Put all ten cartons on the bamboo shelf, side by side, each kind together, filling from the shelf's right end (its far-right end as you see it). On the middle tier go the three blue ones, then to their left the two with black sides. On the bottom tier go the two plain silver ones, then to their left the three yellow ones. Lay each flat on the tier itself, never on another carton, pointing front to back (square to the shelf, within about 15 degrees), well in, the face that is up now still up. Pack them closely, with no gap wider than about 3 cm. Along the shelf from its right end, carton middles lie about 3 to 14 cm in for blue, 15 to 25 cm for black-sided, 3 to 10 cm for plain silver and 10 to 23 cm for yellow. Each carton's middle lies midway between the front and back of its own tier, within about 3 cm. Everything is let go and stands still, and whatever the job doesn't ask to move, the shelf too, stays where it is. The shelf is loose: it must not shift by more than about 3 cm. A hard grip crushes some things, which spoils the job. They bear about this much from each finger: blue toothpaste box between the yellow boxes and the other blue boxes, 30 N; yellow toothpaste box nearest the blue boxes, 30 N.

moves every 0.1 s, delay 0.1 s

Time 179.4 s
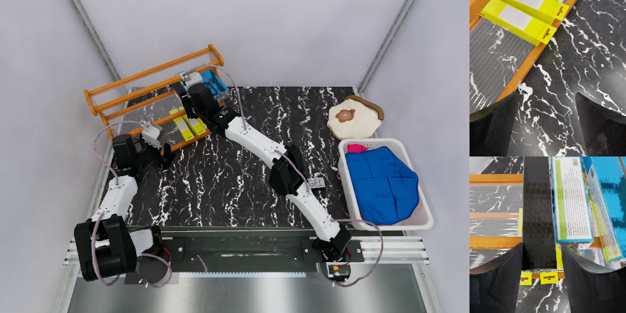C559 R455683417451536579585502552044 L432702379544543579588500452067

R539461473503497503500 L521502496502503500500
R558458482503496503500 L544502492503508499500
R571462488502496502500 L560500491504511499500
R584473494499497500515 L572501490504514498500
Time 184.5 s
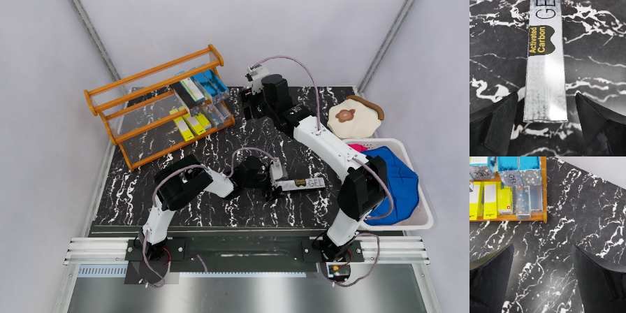C559 R508669405454544577586501551067 L543728352594532508509500400067

L498512498
L498508497
L499504498500499501491
L499502498500500501491
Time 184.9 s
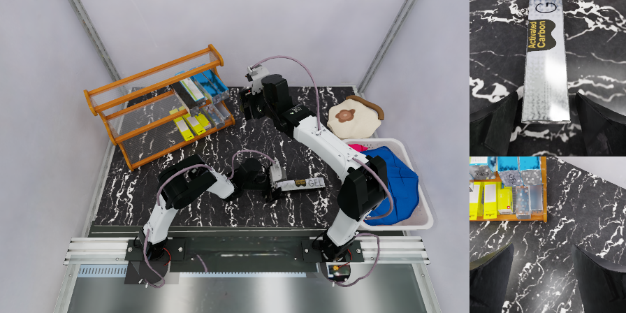C559 R508669405454544577586501551067 L543730352595531508509500400066

L499503499500499501482
L499503499500499501482
L500485499500500500482
L500468499501500499482
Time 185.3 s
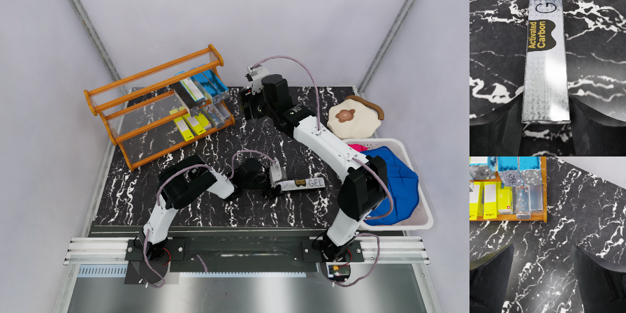C559 R508669405454544577586501551067 L543730352595531508509500400045

L500452501501500498482
L501438504502499497491
L494432510503492496491
L488432515503485495491
